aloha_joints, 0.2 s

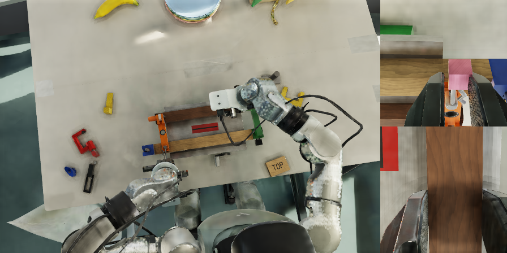R joints -89 -34 74 27 32 35 63, 338 -15 83, -2 42 -91, 100 5 0, 30. L joints -115 99 -114 -50 26 -18 -59, 195 166 114, 35 3 -94, -6 100 1, 13. Camera 176 101 833, 16 -2 -99, -10 -99 0
[-2.002, 1.727, -1.991, -0.871, 0.459, -0.317, -1.028, 0.16, -1.560, -0.600, 1.292, 0.473, 0.554, 0.616, 1.106, 0.37]

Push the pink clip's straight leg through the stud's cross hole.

[-1.977, 1.729, -2.009, -0.879, 0.491, -0.302, -1.010, 0.00, -1.560, -0.600, 1.292, 0.473, 0.554, 0.616, 1.106, 0.00]
